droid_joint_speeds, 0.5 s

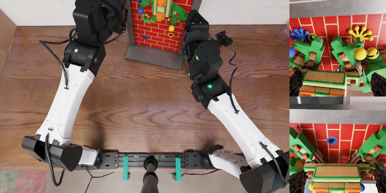R joints 25 75 64 13 22 86, 425 -130 400, 100 2 1, 1 -6 -100, 75. L joints -18 90 97 -16 8 -86, 470 87 449, 91 -39 -15, 11 -12 99, 74. Camera 0 21 873, 34 1 -94, 0 -100 -1

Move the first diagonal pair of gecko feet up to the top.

[0.00, 0.04, -0.03, 0.06, 0.02, 0.00, 0.19, 0.00, 0.00, 0.00, 0.00, 0.00, 0.00, 0.19]
